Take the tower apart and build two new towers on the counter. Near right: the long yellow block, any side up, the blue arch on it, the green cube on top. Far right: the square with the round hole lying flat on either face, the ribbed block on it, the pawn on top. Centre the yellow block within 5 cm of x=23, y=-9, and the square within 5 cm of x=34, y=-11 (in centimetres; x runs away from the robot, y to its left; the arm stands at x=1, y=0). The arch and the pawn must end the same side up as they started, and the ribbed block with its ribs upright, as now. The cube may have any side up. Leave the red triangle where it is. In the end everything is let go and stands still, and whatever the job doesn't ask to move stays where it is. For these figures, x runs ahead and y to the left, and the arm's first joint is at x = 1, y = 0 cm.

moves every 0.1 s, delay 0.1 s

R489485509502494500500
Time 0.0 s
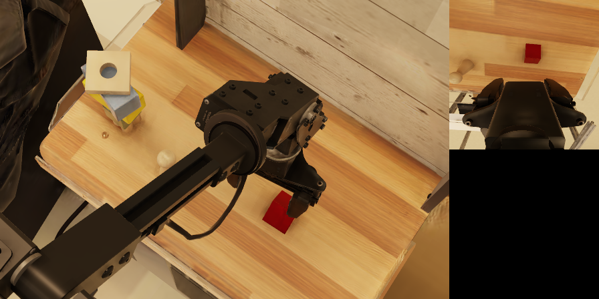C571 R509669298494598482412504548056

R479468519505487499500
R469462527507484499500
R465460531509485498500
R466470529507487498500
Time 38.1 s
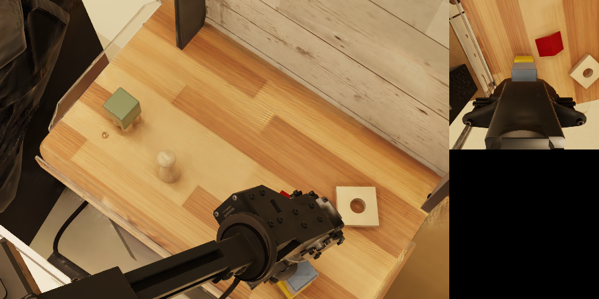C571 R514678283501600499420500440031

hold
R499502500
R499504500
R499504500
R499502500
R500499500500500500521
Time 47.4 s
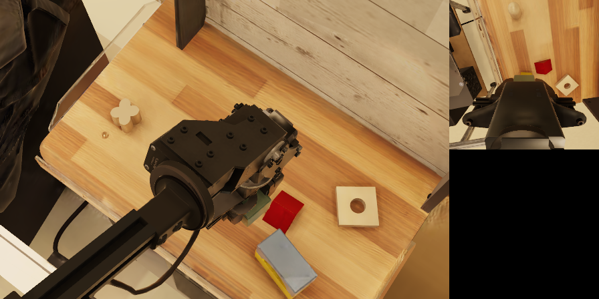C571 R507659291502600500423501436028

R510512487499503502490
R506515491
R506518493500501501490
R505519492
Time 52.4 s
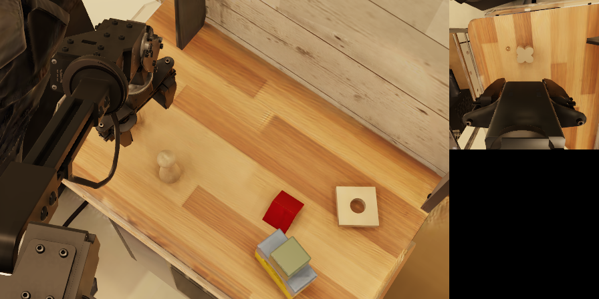C571 R476676321501600499433500426051

R491508511
R493506509
R494504508
R495503507500499499500
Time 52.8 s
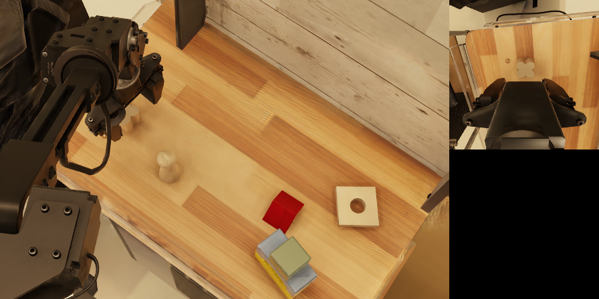C571 R473679324501600498433499426051

R495503508
R496504507
R495503507
R497501506
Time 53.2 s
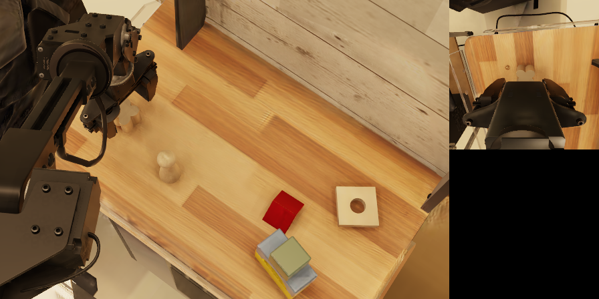C571 R471681325501600498434499425051

R498500504
R500498504
R500498504
R500498504
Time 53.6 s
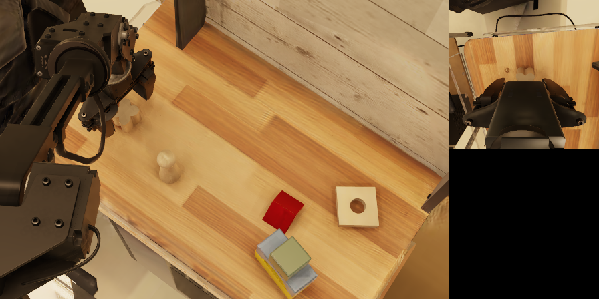C571 R471681326501600498434499425051

R499498504
hold
hold
hold
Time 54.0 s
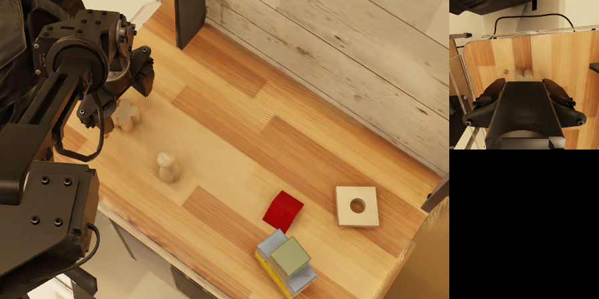C571 R471681326501600499434500425051

hold
R500510497
R499520494499501501500
R499519495498501501492
R498515494497501501492
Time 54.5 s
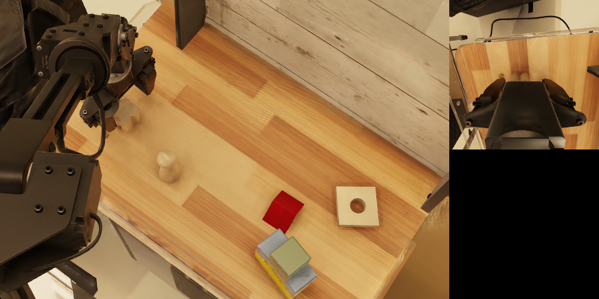C571 R471685327502600500433501425048

R499509496498501501495
R499505497
R499503497
R499502497
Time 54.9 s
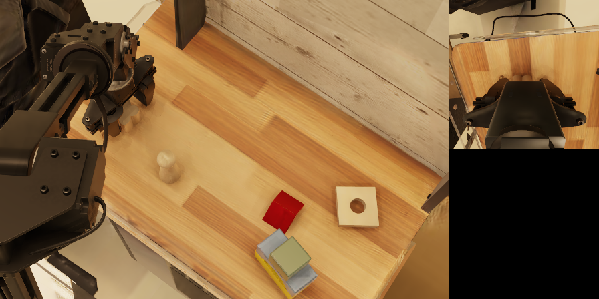C571 R471687327502600499433501425043

R499500497500501501473
R501499497500501500473
R502494498500501500485
R502488500501501500491
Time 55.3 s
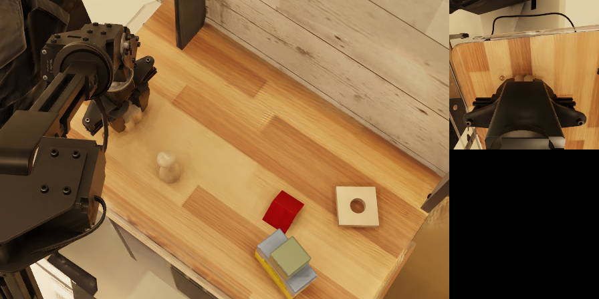C571 R471687327502600499433501426026

R502483501501501500474
R501477502501500500474
R501483501501500500474
R501490503
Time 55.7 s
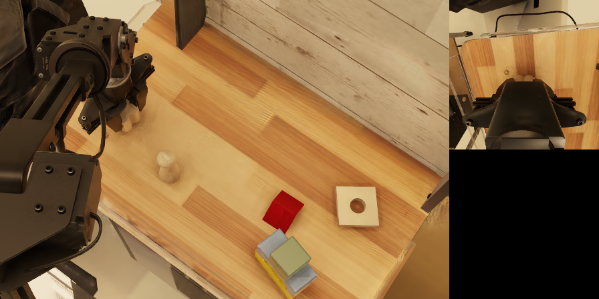C571 R471682326501600498433500426026

R501495501
R501497501
R501496501
R501496501
R501497501
hold
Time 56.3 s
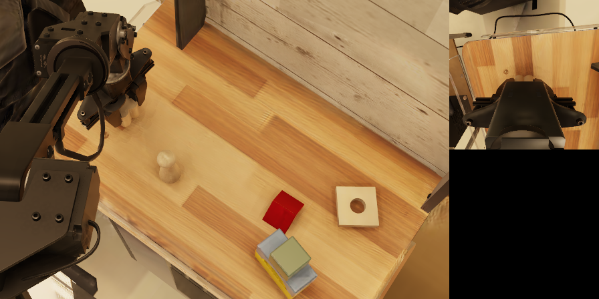C571 R471681326501600499433500426026

hold
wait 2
R511485495500505500490
R521470490500510500490
R534464487502512500490
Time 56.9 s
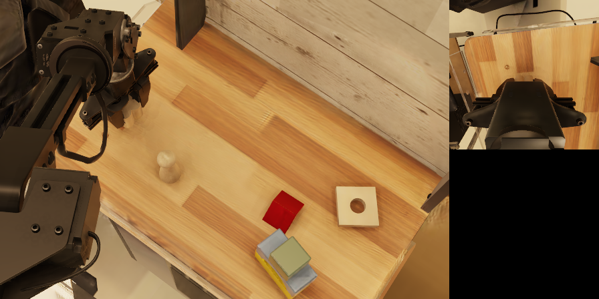C571 R475676324501600497429499430026

R542465485502511500490
R541476484501510500490
R536487486502509499490
R531492487501507500490
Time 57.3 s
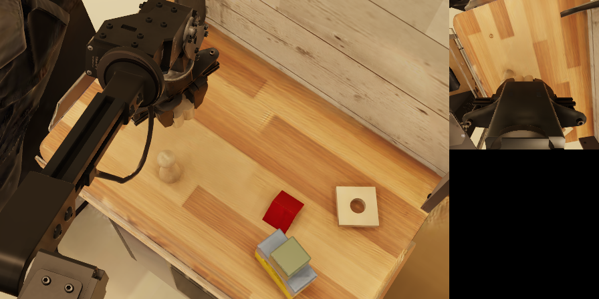C571 R490666319501600499419500442026

R531498487500507501490
R533502486499509501490
R528504488499508501490
R528507489500508500490
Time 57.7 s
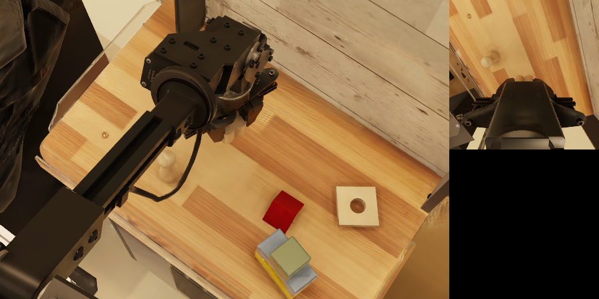C571 R503664313501600500412501452026

R531510489500508500490
R523509492500506500490
R523512491500507501490
R528514489500508501490
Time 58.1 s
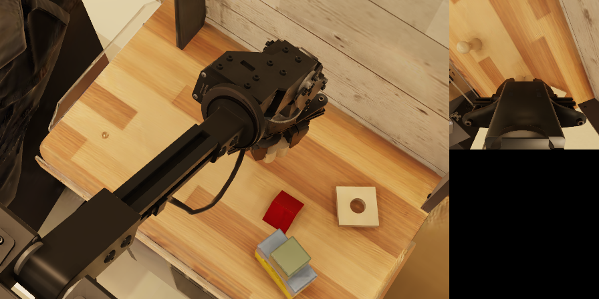C571 R512666310501600499408501461026

R523512491500506500490
R522515491500506501490
R527518490500506500490
R528521489500506501490
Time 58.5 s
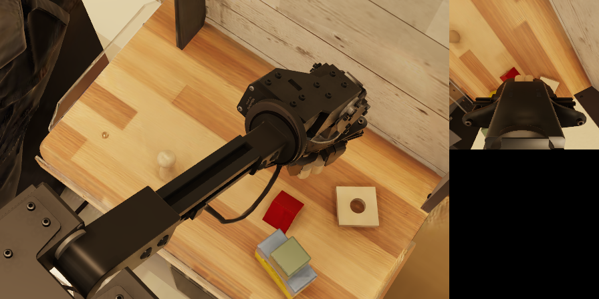C571 R522671306502600499404501471026

R519517491500504501490
R514516494500503501490
R512517496500502501490
R511517496500503501490
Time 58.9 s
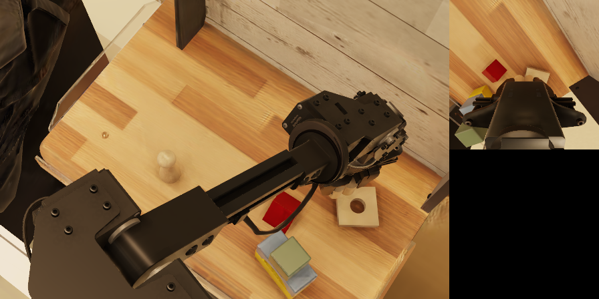C571 R530677302501600499403501477026

R509514496
R507512498500502501490
R506511499
R505510499500501500490
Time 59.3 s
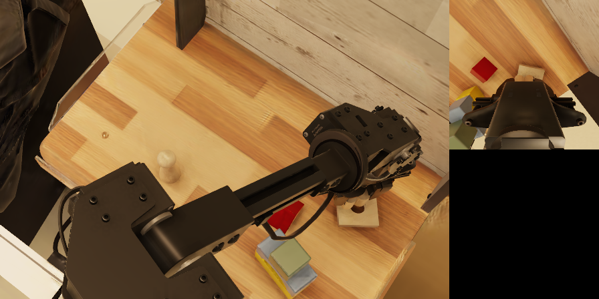C571 R532680301501600498402500480026

R505510498
R505509499501501500490
R505509499
R503507499
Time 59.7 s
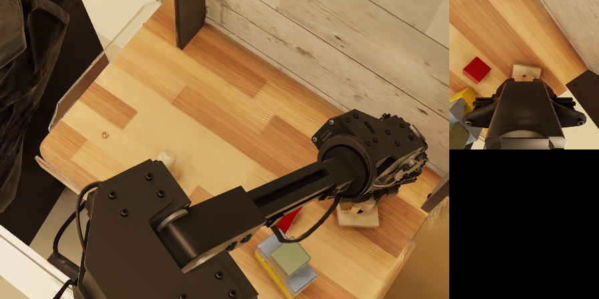C571 R534682300501600499402501482026

R501505500
R500504501
R500504501
R500503501
R500503501
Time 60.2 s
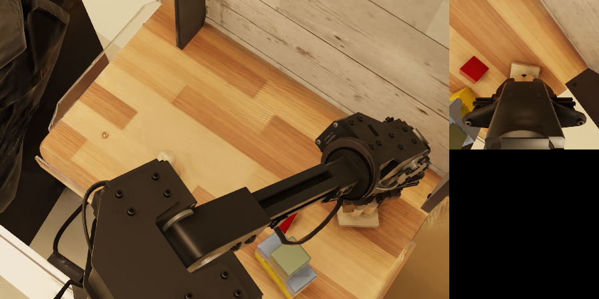C571 R535683300501600499402501482026

R500503501
R500502501
R500502500
hold
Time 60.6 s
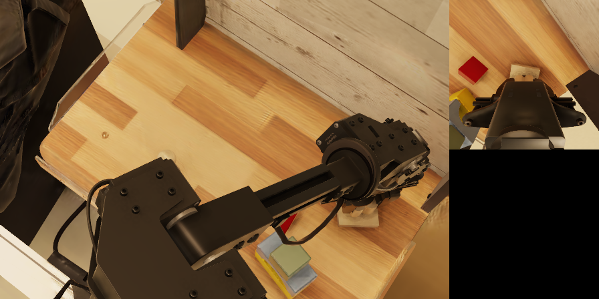C571 R535683300501600499402500481026

hold
R499502500500501501490
R497505499
R497505497499500501490
R496504497
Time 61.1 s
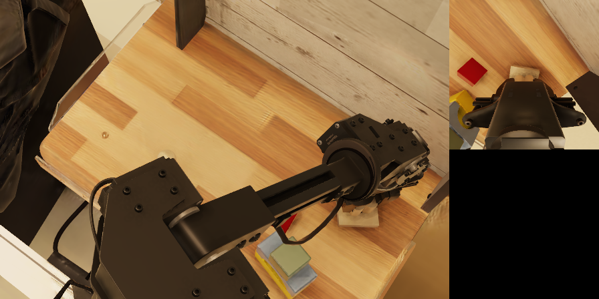C571 R535684301501600499402501482026

R497503498
R497503498
R498501499499500501524
R497500498498500501524
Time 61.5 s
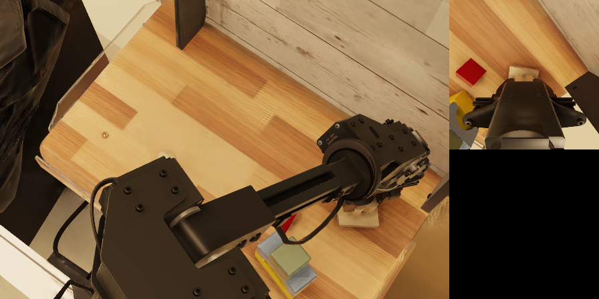C571 R535684301501600500402501482030

R499492499499500500519
R501484501
R494474502
R489463504
